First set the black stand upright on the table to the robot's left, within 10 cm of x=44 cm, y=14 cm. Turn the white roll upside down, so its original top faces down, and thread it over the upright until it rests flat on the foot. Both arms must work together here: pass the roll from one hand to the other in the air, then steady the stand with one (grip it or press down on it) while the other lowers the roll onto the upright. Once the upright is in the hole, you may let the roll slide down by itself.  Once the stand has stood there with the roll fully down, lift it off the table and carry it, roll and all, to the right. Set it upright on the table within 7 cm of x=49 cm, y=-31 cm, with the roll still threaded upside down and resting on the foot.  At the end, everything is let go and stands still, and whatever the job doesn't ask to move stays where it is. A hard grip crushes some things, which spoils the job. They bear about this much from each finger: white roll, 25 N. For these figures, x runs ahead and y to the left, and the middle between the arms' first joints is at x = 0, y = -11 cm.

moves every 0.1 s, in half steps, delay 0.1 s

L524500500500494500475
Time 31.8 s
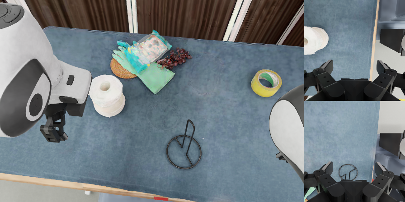C561 R575639300500600502489502401085e561556182 L450642313498600501490500401085e439556195

L548500501500490500475
L571500503500488500478
L573498505500486500487
L569500505500484500495
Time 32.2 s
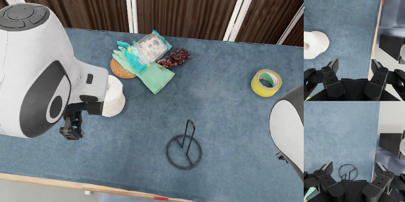C561 R575639300500600502489502401085e561556182 L460642313498600500497500400062e439556196

L571498503500484500500
L571500505500486498500
L571500505500486498500
L571500505500486500500
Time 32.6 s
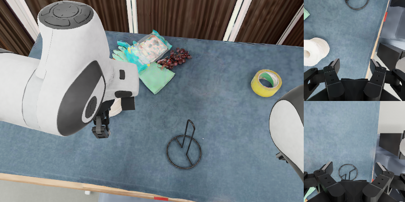C561 R575639300500600502489502401085e561556182 L475642314498600500508500400060e441554200

L573500503500486500500
L573498503500486500500
L569500505500484500500
L571500505500484500500
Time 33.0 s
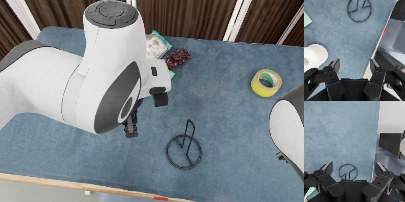C561 R575639300500600502489502401085e561556182 L489642314498600500519500402060e444552205

L573500505500486498500
L573498505500486498500
L571498505500486500500
L571500503500486500500
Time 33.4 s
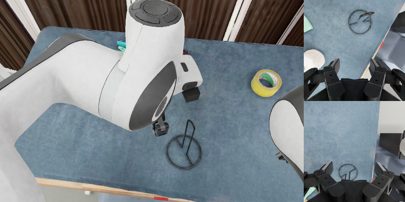C561 R575639300500600502489502401085e561556182 L504641315499600500530500405060e447550212

L567500503500486500500
L557500506500486500500
L549500505500490500500
L539500506500492500500
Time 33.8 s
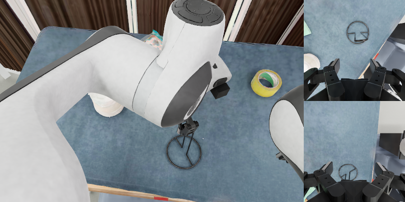C561 R575639300500600502489502401085e561556182 L517641315499600500539500408060e450549218

L528500503500494500500
L522500504500494500500
L520500504
L519500504
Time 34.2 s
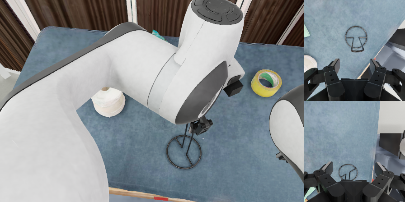C561 R575639300500600502489502401085e561556182 L523641315500600499543500410060e451549222

L517500504500496500500
L514500503
L514500503502496500500
L514500503
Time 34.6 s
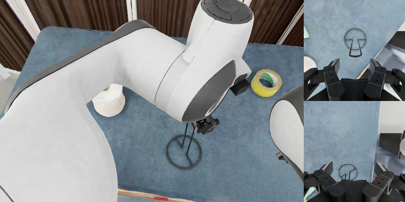C561 R575639300500600502489502401085e561556182 L526641315500600499545500411060e452549224

L508502503
L502502504
hold
hold
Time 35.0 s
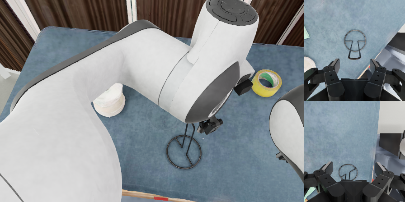C561 R575639300500600502489502401085e561556182 L528641315500600500546500411060e452549225

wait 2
L500522502
L500544502
L498562502500498500500
L498560502
L498546500
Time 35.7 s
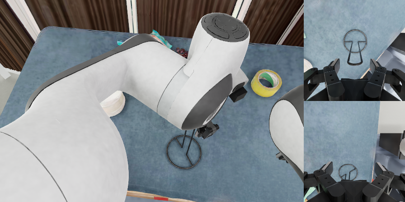C561 R575639300500600502489502401085e561556182 L527650316500600500546500411060e453549228

L500536500
L500522502
L500516502
L500508500500498500460
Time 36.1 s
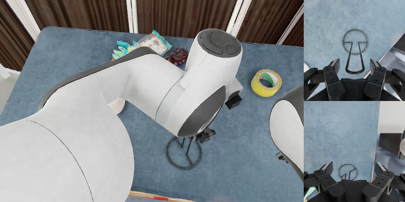C561 R575639300500600502489502401085e561556182 L527657316500600500546500411060e454549231

L500502500500498500460
L500498500500500500460
L500498500500500500460
L498500500500500500460
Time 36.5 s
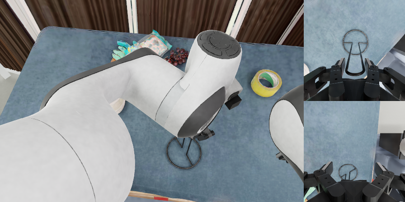C561 R575639300500600502489502401085e561556182 L528658316500600500547500412036e454549232

L498500500500500500468
L496474500500502500468
L494450501500506500468
L458432502500512500490
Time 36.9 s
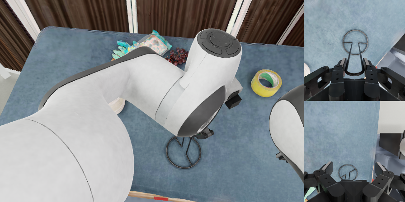C561 R575639300500600502489502401085e561556182 L527655316500600500546500411032e453549230

L424438505498518500490
L412470507498516500490
L428492505500514498490
L438504502500514498490
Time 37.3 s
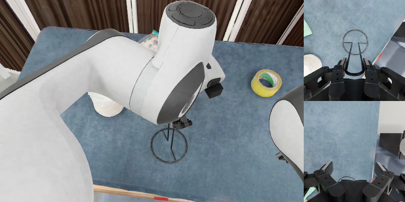C561 R575639300500600502489502401085e561556182 L513645317499600500535500406032e450549220

L458498502500508498490
L456494504500508500490
L448496503500512500490
L426498507500512500490
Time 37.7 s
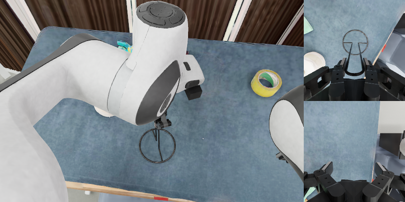C561 R575639300500600502489502401085e561556182 L502646318499600500528500404032e448550216

L452498503500508498490
L460498502500508500490
L448498505500512500490
L424496507500512500490
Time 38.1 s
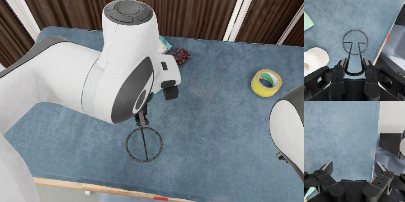C561 R575639300500600502489502401085e561556182 L491646319499600500521500402032e446550212

L452498505500508498490
L460498502502508500490
L448498503502512500490
L424498507500514498490
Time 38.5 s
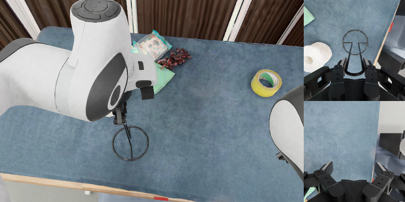C561 R575639300500600502489502401085e561556182 L480645320499600500513500401032e445551210

L452498507500508498490
L460498504500508500490
L450498505500512502490
L424498507500512500490
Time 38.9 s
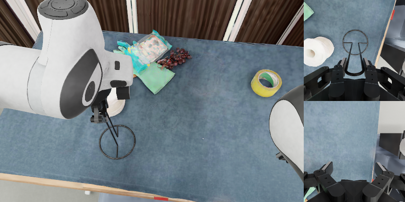C561 R575639300500600502489502401085e561556182 L466645322499600500505500400032e443551208

L452498505500508498490
L464506502500508498490
L462512502500510500490
L448514505502510500490
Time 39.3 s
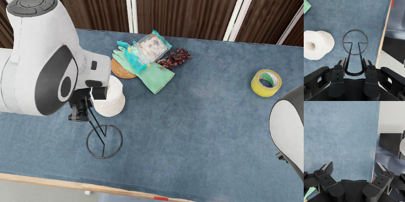C561 R575639300500600502489502401085e561556182 L457646322499600499499499400032e442551207

L461510508502508500490
L476508504500506500490
L486512503
L492516503502504500490
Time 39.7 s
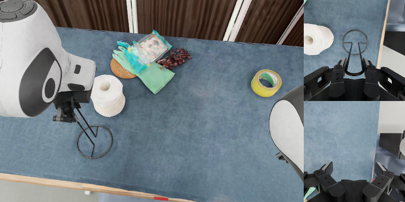C561 R575639300500600502489502401085e561556182 L450649323499600499494499400032e442551208

L496516502
L496514502500504500490
L496512502
L498514504500502498490
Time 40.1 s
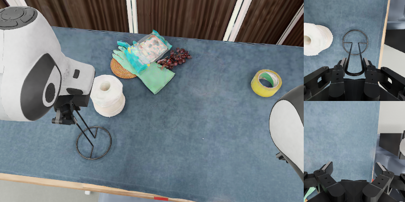C561 R575639300500600502489502401085e561556182 L449652323499600500491499400032e441551209

L498512504502502500490
L498506502
hold
hold
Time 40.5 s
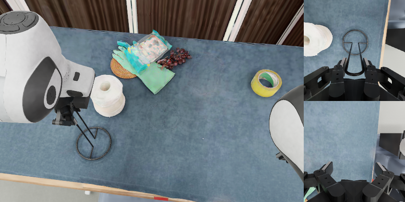C561 R575639300500600502489502401085e561556182 L448654323499600500490500400032e441551210

hold
R479504512500500500475 L502508500
R458510524500500500475 L500518500
R439516534500500500478 L500520500
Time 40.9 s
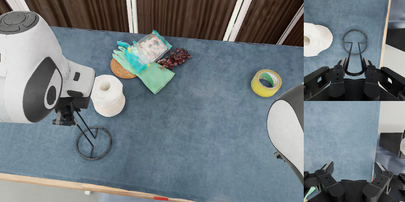C561 R572639302500600502489502401077e561556183 L448655323499600500490500400032e441550211

R439516536500500500488 L500514502
R439514536 L500508502
R464506522 L500506500
R464508522 L500504500
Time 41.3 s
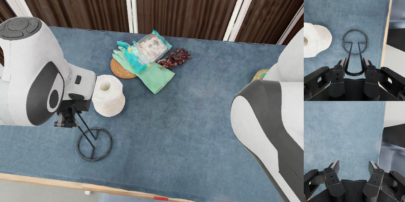C561 R560642308500600502490502401060e562553190 L448657323499600500490500400032e441550212

R454510527
R431516537
R460512524
R468506521 L500500500500500500528
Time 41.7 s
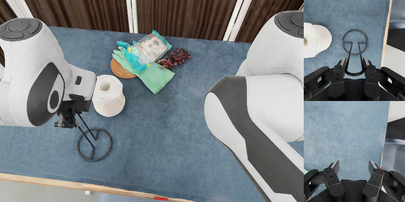C561 R549645314501600502490502401060e561550198 L448658323499600500490500400032e441550212

R456508526 L500500500500500500528
R431516537 L500500500500500500528
R460512524 L500502500500500500521
R468508523 L500502500500500500513
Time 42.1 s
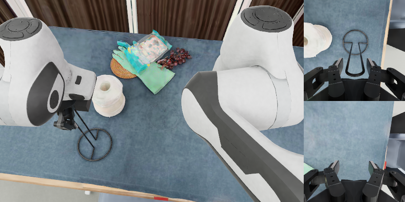C561 R540647319500600502490502401060e561549205 L448657324499600500490500400051e441550212

R454508527 L500502500500500500505
R431516537
R460512524
R470506523 L500484500
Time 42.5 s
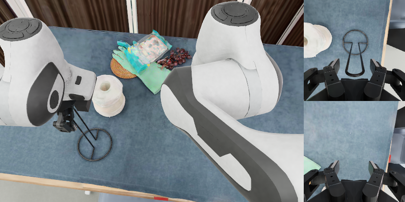C561 R530649324500600502490502401060e560548214 L448657323499600500490500400060e441550212

R456508526 L500468500
R433516537498500500500 L500454498
R462512524 L500472496
R470506523 L500468498497500494500
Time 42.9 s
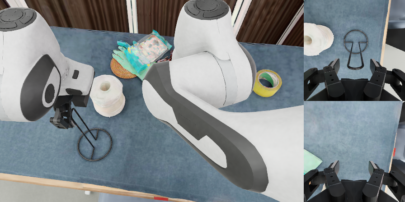C561 R521652329500600501489501401060e558548222 L448651324499600501490501400060e441551209

R456508524 L500456498497500488500
R431516535 L500434500498502484500
R460514526 L500460496499502490500
R468508525 L496474496497500486500
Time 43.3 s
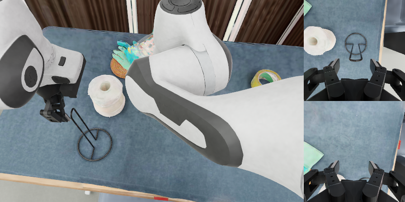C561 R511654335499600501489501401060e557550232 L448642324506600500490501400060e440552207

R456506526 L488472501496500478500
R433516535 L480452504497502472500
R462512524 L488468499498502484500
R468508523 L486482499497502486500
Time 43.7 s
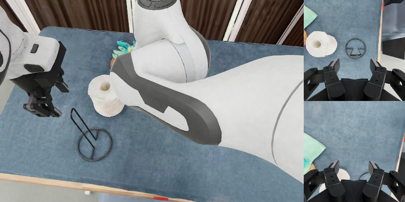C561 R502656340499600501489501401060e556552241 L444635324520598499490500400060e437552207

R454508527 L476484502498502480500
R433518535 L458472506497500474500
R462514524 L474482503498500484500
R470508521 L482490502497502486500
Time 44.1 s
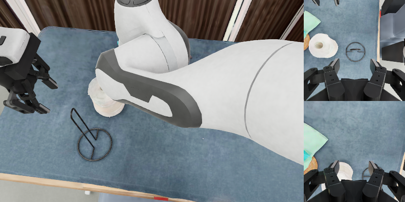C561 R492659345499600501489501401060e553556250 L438632324533594497491500400060e435551209

R456508520 L472494505498502480500
R432520529 L450490505497502472500
R460518522 L470490503498502484500
R468512521 L480492504498502484500
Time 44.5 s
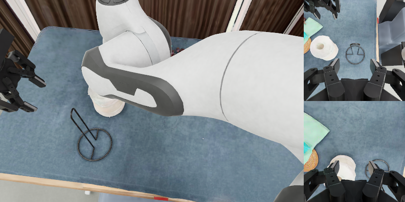C561 R482662350499600501489501401060e550560258 L431631325546589496490500400060e433550214

R456514520 L473490507498500480500
R432526525 L448492505497500472500
R438532522498498498500 L462492504498502480500
R454524519 L484490506499502488500
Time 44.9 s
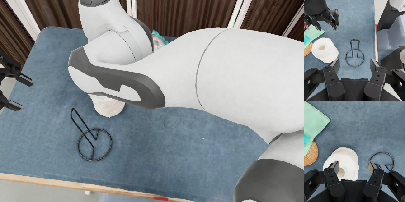C561 R471666353499600501490500401060e546566265 L424630325558581494491500400060e431549221

R461518512 L492492505501502492500
R467518509 L488492501501500492500
R475514509 L490496501499500492500
R481512508 L498496502
